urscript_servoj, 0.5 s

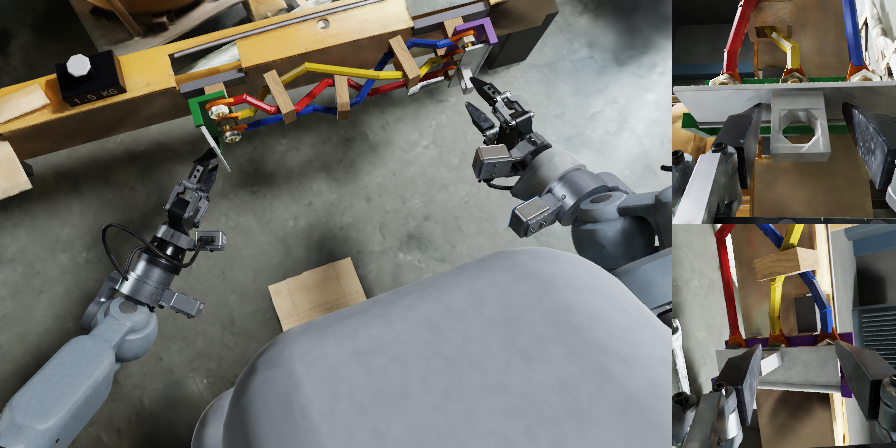R joints -79 0 -24 127 -5 -26 45, 356 -293 345, 91 17 -38, 40 -9 91, 51. L joints 53 -34 38 -88 50 1 -45, 422 113 279, 71 -71 0, 2 2 -100, 51. Camera 101 23 1206, 16 -6 -98, -35 -94 0
servoj([-1.3763, -0.0036, -0.4157, 2.2130, -0.0891, -0.4589, 0.7870]) # right
rq_move(127) # right
servoj([0.9168, -0.5865, 0.6601, -1.5331, 0.8692, 0.0238, -0.7887]) # left
rq_move(126) # left

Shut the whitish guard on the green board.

servoj([-1.1406, -0.0469, -0.0829, 2.2461, 0.1846, -0.3550, 0.0109]) # right
rq_move(130) # right
servoj([1.0204, -0.7302, 0.6249, -1.6407, 0.8002, 0.3977, -0.7073]) # left
rq_move(128) # left
